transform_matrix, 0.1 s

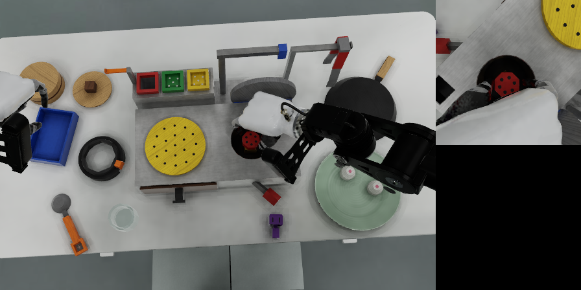R 410 -59 66, -15 24 -96, 69 72 7, 42, tips -1 119 195, 1 178 210, -15 120 159, -37 126 154, -58 132 150. L 430 314 216, 4 -19 -98, 96 -26 9, 28, tips 6 105 200, 7 167 213, 18 115 159, 40 119 155, 62 123 151. Camera 150 -4 866, 30 1 -95, -5 -100 -3
right matrix: -0.707 0.692 -0.145 0.410 0.655 0.718 0.235 -0.059 0.267 0.072 -0.961 0.066; gripper: 0.042; thumb: -0.001 0.119 0.195; index: 0.001 0.178 0.210; middle: -0.015 0.120 0.159; ring: -0.037 0.126 0.154; little: -0.058 0.132 0.150
left matrix: 0.276 0.960 0.037 0.430 0.946 -0.265 -0.188 0.314 -0.170 0.087 -0.982 0.216; gripper: 0.028; thumb: 0.006 0.105 0.200; index: 0.007 0.167 0.213; middle: 0.018 0.115 0.159; ring: 0.040 0.119 0.155; little: 0.062 0.123 0.151

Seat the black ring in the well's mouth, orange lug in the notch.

right matrix: -0.708 0.691 -0.144 0.410 0.655 0.719 0.234 -0.060 0.265 0.072 -0.962 0.070; gripper: 0.048; thumb: -0.001 0.120 0.194
left matrix: 0.278 0.960 0.041 0.431 0.941 -0.263 -0.212 0.312 -0.193 0.098 -0.976 0.207; gripper: 0.027
